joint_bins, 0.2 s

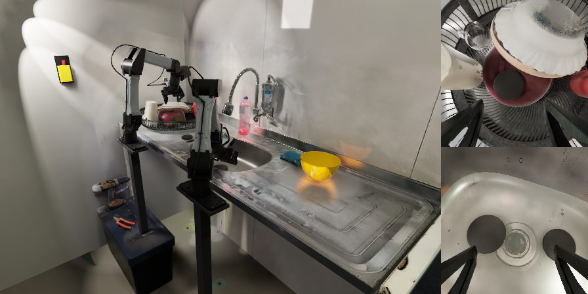R joints 44 119 44 23 15 17, 329 -52 76, 61 23 -76, 37 -93 1, 98. L joints 12 98 81 -62 -28 -68, 328 463 281, 7 49 -87, 99 -12 2, 76. Camera -460 -996 664, 57 72 -39, 78 -62 0

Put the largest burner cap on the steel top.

130 133 136 125 122 122 255 128 128 128 128 128 128 196
